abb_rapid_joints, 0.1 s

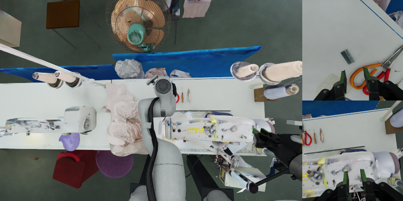R joints -9 -20 5 -134 4 134 -5, 528 -278 368, 34 1 -94, 0 -100 -1, 28. L joints -32 53 28 -79 -28 125 -40, 714 108 46, -1 -1 -100, 70 -72 0, 40. Camera 625 113 912, 6 9 -99, 0 -100 -9
T_ROB_R: MoveAbsJ [-9.0,-19.8,4.9,-133.6,4.5,133.9,-5.2], vmax, fine, tool0;
T_ROB_R: g_MoveTo 28.3;
T_ROB_L: MoveAbsJ [-32.1,52.6,28.0,-79.2,-27.6,124.5,-40.3], vmax, fine, tool0;
T_ROB_L: g_MoveTo 39.7;

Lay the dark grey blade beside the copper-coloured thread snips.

T_ROB_R: g_MoveTo 28.7;
T_ROB_L: MoveAbsJ [-32.1,54.0,30.2,-78.2,-29.5,123.9,-50.9], vmax, fine, tool0;
